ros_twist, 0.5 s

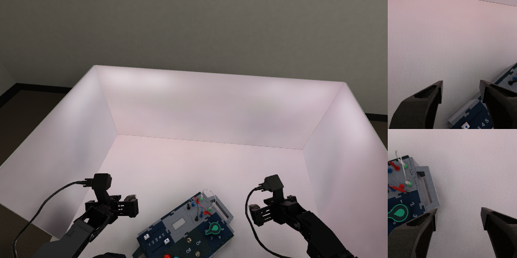R 247 -189 245, 52 25 -82, 42 -91 -2, 55. L 207 261 282, 70 -9 -71, 5 -98 18, 46. Camera -51 30 927, 68 4 -74, 9 -100 2

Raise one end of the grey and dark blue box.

right_twist: {linear: {x: 0.021, y: 0.079, z: -0.089}, angular: {x: -0.26, y: 0.37, z: 0.34}}
right_gripper: {position: 0.034}
left_twist: {linear: {x: -0.091, y: -0.007, z: -0.100}, angular: {x: -0.07, y: 0.67, z: 0.17}}
left_gripper: {position: 0.013}
